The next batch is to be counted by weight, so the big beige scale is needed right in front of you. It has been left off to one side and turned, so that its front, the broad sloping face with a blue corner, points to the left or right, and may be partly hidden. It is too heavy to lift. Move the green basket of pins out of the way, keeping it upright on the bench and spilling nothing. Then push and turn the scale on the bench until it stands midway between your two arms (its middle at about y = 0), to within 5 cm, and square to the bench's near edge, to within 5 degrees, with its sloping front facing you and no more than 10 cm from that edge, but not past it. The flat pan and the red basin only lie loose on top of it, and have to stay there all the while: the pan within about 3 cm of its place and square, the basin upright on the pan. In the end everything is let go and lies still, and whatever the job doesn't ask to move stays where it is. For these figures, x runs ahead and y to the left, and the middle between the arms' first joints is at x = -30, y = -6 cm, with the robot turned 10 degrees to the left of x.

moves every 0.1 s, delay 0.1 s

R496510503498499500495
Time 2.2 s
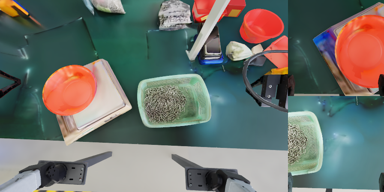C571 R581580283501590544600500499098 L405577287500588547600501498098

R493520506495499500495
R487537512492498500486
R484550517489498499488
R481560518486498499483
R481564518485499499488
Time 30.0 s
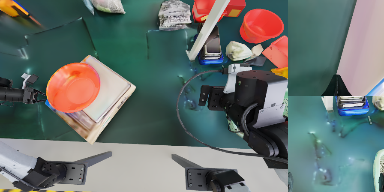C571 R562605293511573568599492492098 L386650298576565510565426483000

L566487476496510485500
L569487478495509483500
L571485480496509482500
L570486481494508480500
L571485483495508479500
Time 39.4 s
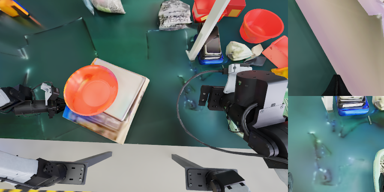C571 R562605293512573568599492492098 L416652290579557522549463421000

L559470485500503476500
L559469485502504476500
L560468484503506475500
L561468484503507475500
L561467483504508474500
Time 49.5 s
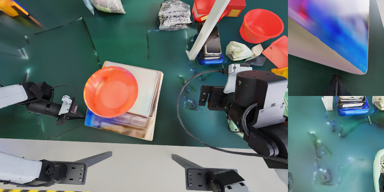C571 R562605293512573568599492492098 L432649274575564485499478402000

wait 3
L500501499499499501500
L502502498499498503500
L504502498499498503500
L505501497499497502500
L511497498498496497500
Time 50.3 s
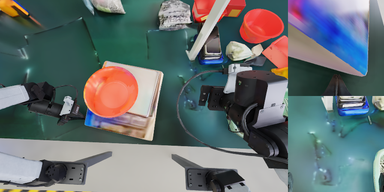C571 R562605293512573568599492492098 L433650274573566484498478402000

L517494498497496492500
L522489499497495488500
L528485499497494484500
L533480499497493480500
L538475499496493476500
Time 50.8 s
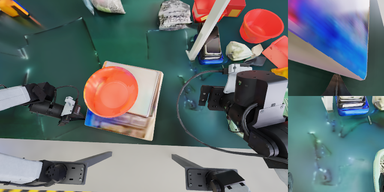C571 R562605293512573568599492492098 L433650273573566484500477403000

L538474498496493475500
L539473497497493475500
L540472497497493475500
L540472496497493475500
L541472496496494475500
L541471495496494474500
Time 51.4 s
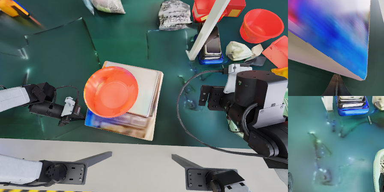C571 R562605293512573568599492492098 L433650273573567485500478402000

L541471495496494474500
L542470495497494474500
L542470494497494474500
L546468495497494473500
L546469495497494474500
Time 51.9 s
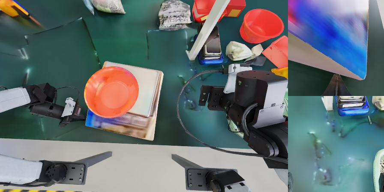C571 R562605293512573568599492492098 L434650272573567484499478403000

L553467495497494472500
L551468496497493473500
L560465498498493470500
L556465497496493471500
L570462503499492467500
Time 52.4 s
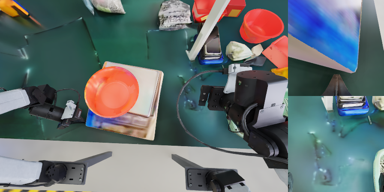C571 R562605293512573568599492492098 L434651270571568482497477403000

L562463499497491470500
L570460504499490465500
L563459498494490469500
L581453507499488462500
L566455500493489467500
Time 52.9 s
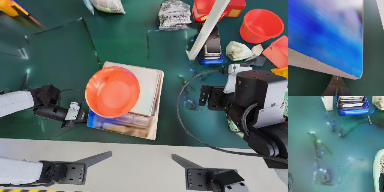C571 R562605293512573568599492492098 L436652269568571481494479402000

L569453506495487462500
L560456501493488467500
L570453507495487463500
L564453504494488465500
L560455502492489467500
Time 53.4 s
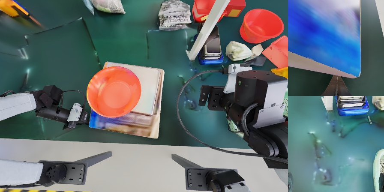C571 R562605293512573568599492492098 L438652268569570481495479402000

L560455506495489466500
L573452515499487462500
L560456506493488468500
L568453513496487463500
L558455506492488467500
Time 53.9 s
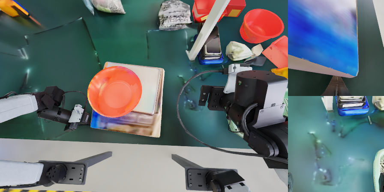C571 R562605293512573568599492492098 L439653266568571480494479403000

L573452516498486462500
L560455505491488468500
L556453506493490465500
L555454506493490466500
L563452512498491463500
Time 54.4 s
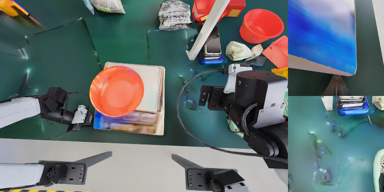C571 R562605293512573568599492492098 L443653266568571482497478402000

L556454507494491466500
L559453508495492465500
L566452516499491462500
L556454504492492466500
L500500500500500500500
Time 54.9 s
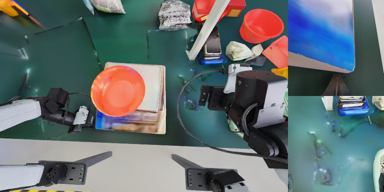C571 R562605293512573568599492492098 L445653266568571484498480402000

L500500500500500500500
L495501506504502499500
L497501510505501498500
L497501507
L498500508
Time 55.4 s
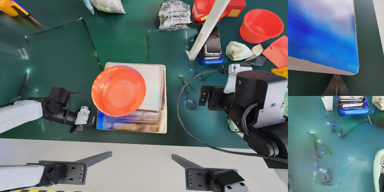C571 R562605293512573568599492492098 L446653266569571484496482402000

L498500508
L498500507
L498500507
L499500506
L499500504
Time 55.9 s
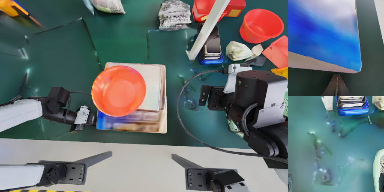C571 R562605293512573568599492492098 L445653267569571484496482402000

L500500502
hold
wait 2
L497497501
L493495501
L489482504501494504500
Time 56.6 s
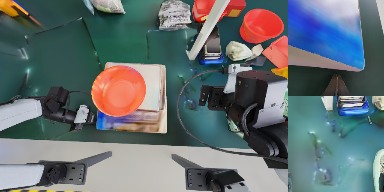C571 R562605293512573568599492492098 L444652268570570486497482402000

L486470505503489509500
L480452512506480514514
L474442516506472517514
L469440520505465517538
L466442520504462515529
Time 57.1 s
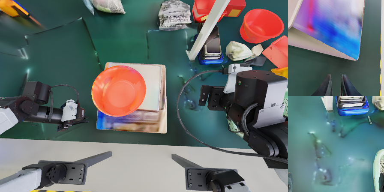C571 R562605293512573568599492492098 L438636271562579504517491402022

L462444519503459512540
L460444518503458509528
L462449515503462507540
L466455512502467505529
L477474506500478503513
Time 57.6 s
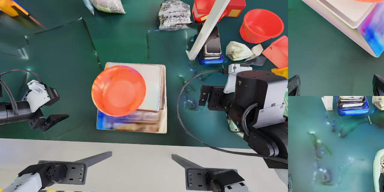C571 R562605293512573568599492492098 L423610280540584537563505422098

L487488502499487501500
L494497498499493501500
L496497497499495501500
L497497498500496501500
L497496498500497501500
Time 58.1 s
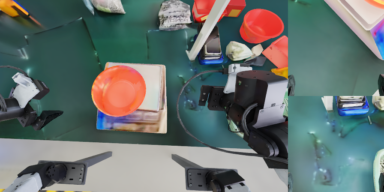C571 R562605293512573568599492492098 L421608281536585539570504428098

L498496498
L498496499
L499498499
hold
hold
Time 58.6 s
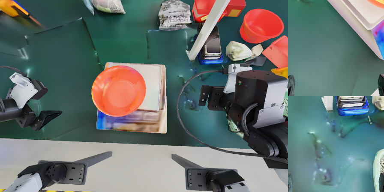C571 R562605293512573568599492492098 L420607281534585541571505430098

hold
hold
hold
hold
hold
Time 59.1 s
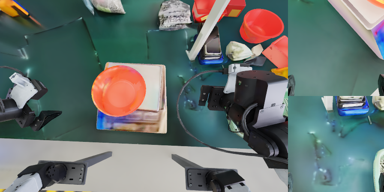C571 R562605293512573568599492492098 L420607281534585541571505430098

hold
hold
hold
hold
hold
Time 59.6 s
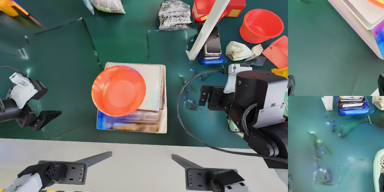C571 R562605293512573568599492492098 L420607281534585541571505430098

hold
hold
hold
hold
hold
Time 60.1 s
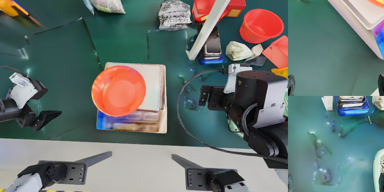C571 R562605293512573568599492492098 L420607281534585541571505430098

done
